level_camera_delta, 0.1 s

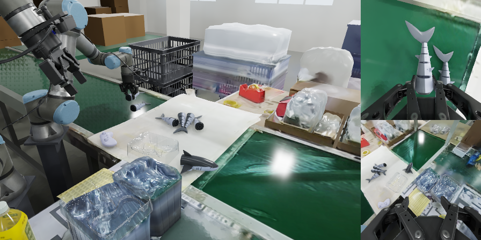R -274 243 638, 48 88 4, 8 0 -100, 88. L -329 636 1507, 2 100 3, 92 0 -40, 46. Camera 681, 0 47 88, 100 0 0

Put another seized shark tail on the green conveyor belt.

L482506499501493500464
